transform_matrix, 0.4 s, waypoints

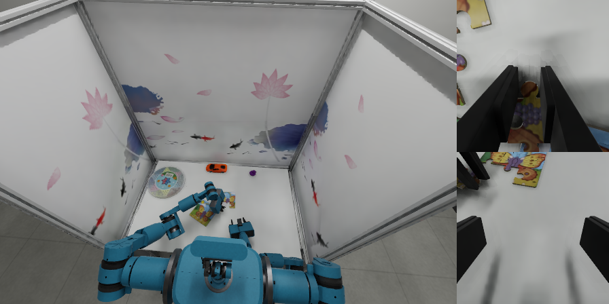R 374 -73 59, 76 19 -63, 25 -97 1, 72. L 464 42 20, -5 -26 -96, -97 23 -1, 17. Camera -83 -29 1294, 65 4 -76, 8 -100 1
right matrix: 0.606 0.247 0.756 0.374 0.159 -0.969 0.189 -0.073 0.779 0.006 -0.627 0.059; gripper: 0.072
left matrix: -0.219 -0.974 -0.054 0.464 -0.939 0.225 -0.259 0.042 0.264 -0.006 -0.964 0.020; gripper: 0.017

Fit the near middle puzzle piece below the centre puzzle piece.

right matrix: 0.607 0.247 0.756 0.374 0.159 -0.969 0.189 -0.073 0.779 0.006 -0.627 0.059
left matrix: -0.220 -0.974 -0.054 0.464 -0.939 0.227 -0.258 0.042 0.264 -0.006 -0.965 0.017; gripper: 0.016
